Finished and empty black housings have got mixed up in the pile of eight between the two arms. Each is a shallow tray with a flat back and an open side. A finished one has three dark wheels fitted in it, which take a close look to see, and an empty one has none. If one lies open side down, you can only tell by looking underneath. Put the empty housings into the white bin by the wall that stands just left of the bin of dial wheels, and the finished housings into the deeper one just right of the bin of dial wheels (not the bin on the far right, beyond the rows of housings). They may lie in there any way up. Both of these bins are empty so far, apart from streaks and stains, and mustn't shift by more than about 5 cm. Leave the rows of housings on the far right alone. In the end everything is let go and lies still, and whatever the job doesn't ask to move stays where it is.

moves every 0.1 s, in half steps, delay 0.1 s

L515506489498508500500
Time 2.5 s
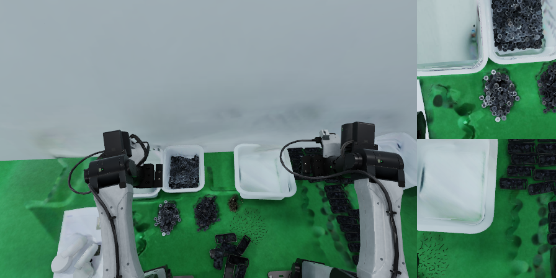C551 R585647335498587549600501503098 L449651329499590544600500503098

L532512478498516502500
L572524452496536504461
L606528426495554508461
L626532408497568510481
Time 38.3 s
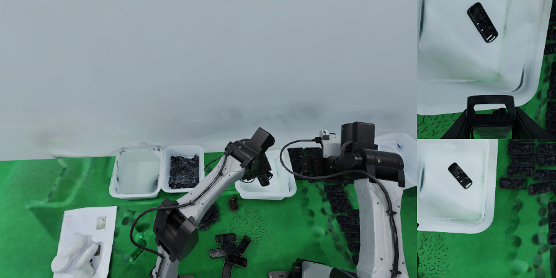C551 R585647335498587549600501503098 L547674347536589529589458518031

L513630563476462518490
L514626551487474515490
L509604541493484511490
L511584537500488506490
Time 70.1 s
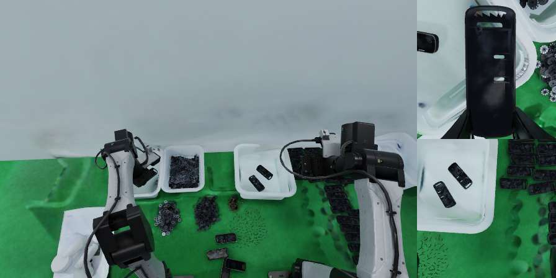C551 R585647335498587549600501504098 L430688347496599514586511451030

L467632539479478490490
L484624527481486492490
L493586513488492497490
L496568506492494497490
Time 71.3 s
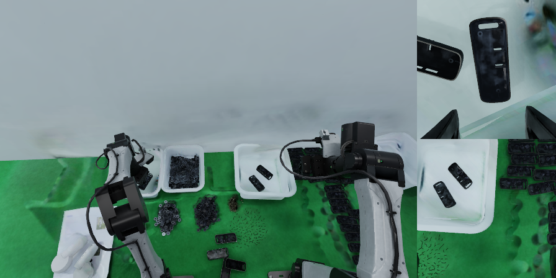C551 R585647335498587549600501504098 L425707355498600508590505457049

L507538485488496495500
L507538485490496495500
L507538485490496497500
L507538485490496497500
L507536485490496495500
L507536485490496497500
L507536487490496497500
L507536485490496495500
L507534485490496497500
L507536487490496497500
L507536487490496497500
L507536485490496497500
L507536485490496497500
L507536485490496495500
L507534487490496497500
L507516483494496498500
L510496479496496500500
L517448465506496502500
L524398456515498507500
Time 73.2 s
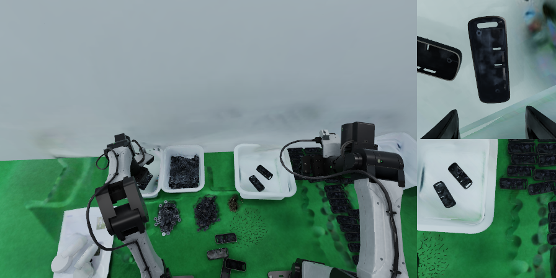C551 R585647335498587549600501504098 L425706353498600507590505457049

L562396431517514511509
L597424414511528513509
L631478396497542512505
L643510393489550511500
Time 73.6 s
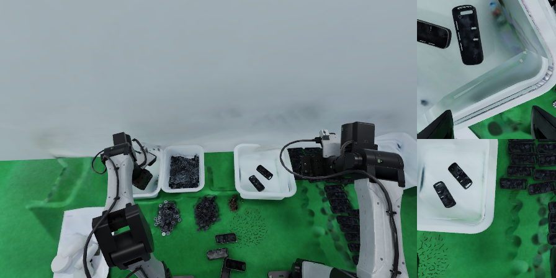C551 R585647335498587549600501504098 L438688341493598519584516449058

L641522389485552513500
L635520389487550515500
L633520390489550515500
L629522390491546515500
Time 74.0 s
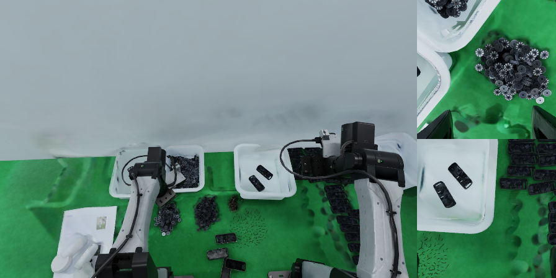C551 R585647335498587549600501504098 L463688324493598517561517423058

L627524392491542515500
L623526392491538517500
L621528393493534517500
L619528393495532518500
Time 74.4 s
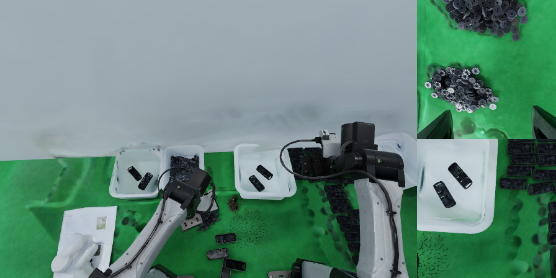C551 R585647335498587549600501504098 L488688306492598516530517406058

L617530395495530518500
L618532399494530520500
L624526406497530516500
L628518410499530512500
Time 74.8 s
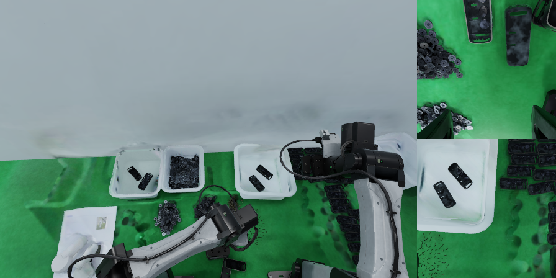C551 R585647335498587549600501504098 L509692288487598515502515401058

L609516420501526510500
L592516431499522510500
L562514451499514508500
L543514465500508506500
